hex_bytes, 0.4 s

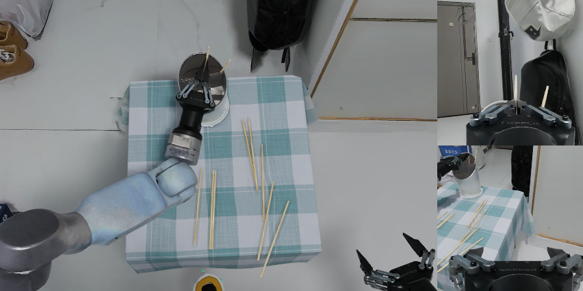R 331 957 142, -27 59 76, 94 1 33, 103. L -29 946 558, 23 -13 97, 97 9 -22, 3. Camera 1129, 0 94 35, 100 0 0

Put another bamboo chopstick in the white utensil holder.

8008008008008008000008027F46E88237017F2CEC
